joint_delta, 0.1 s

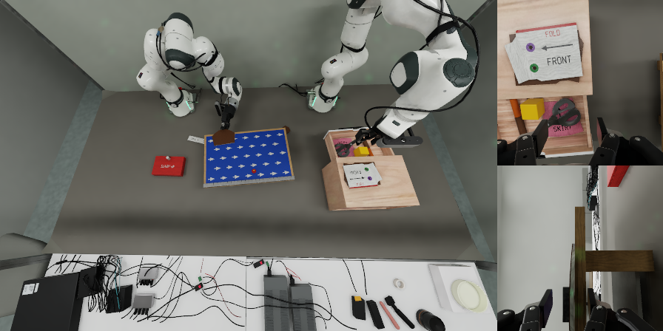R joints 60 38 29 -134 -85 70 -100, 266 -167 135, 97 -23 1, 1 0 -100, 44. L joints 26 -12 -25 -115 -5 103 2, 503 504 397, 0 0 -100, 0 -100 0, 59. Camera 833 38 1054, -33 -4 -94, 0 100 -4

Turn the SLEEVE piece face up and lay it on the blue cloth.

R496498500496494507498460 L500500500500500500500499
